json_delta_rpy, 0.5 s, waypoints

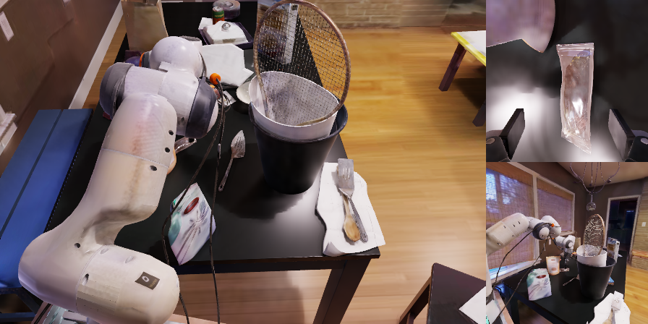R 692 114 52, -17 11 -98, 59 81 -2, 80. Camera -227 -269 903, 69 13 -71, 19 -98 0

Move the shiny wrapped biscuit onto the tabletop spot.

{"arm": {"position": {"x": 6.0, "y": 2.6, "z": -42.2}, "rotation": {"roll": 0.0, "pitch": -1.1, "yaw": 0.1}, "grip": 0.85}}
